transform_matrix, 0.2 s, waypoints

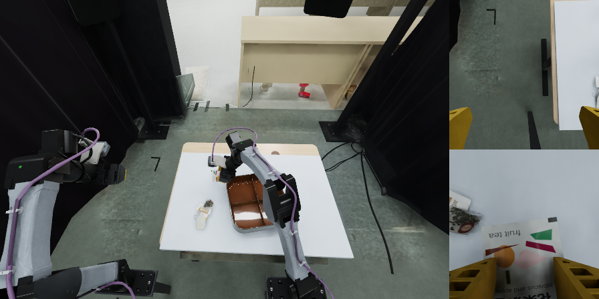R 425 -16 104, -3 55 -84, 100 4 -1, 44. L 278 352 326, 49 -2 -87, -1 -100 1, 93. Camera -46 -70 870, 63 4 -78, 4 -100 -2
right matrix: -0.030 0.999 -0.028 0.425 0.837 0.041 0.546 -0.016 0.546 -0.007 -0.838 0.104; gripper: 0.044
left matrix: 0.870 -0.011 0.492 0.278 -0.003 -1.000 -0.016 0.352 0.493 0.012 -0.870 0.326; gripper: 0.093

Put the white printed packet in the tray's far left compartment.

right matrix: -0.117 0.990 -0.082 0.391 0.829 0.143 0.541 -0.090 0.548 -0.005 -0.837 0.111; gripper: 0.039
left matrix: 0.870 -0.011 0.493 0.278 -0.003 -1.000 -0.016 0.352 0.493 0.012 -0.870 0.326
